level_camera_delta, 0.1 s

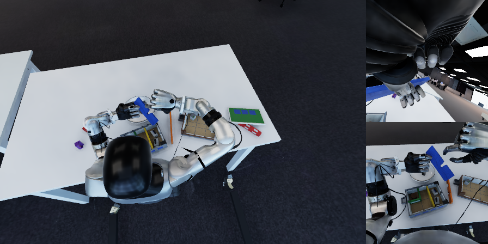R -130 576 407, -63 70 33, 77 63 13, 26, tips -12 -77 133, -12 -116 131, 0 -81 80, 14 -82 76, 29 -85 72. L -184 594 422, 86 -50 -11, 43 57 70, 7, tips -4 83 129, -8 103 128, 0 80 80, 14 84 74, 31 84 74. Camera 831, 0 87 50, 100 0 0

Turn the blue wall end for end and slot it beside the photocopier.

R496496497484516498504t500500500i500500500m500500500 L500500500500500500493m500500500r500500500
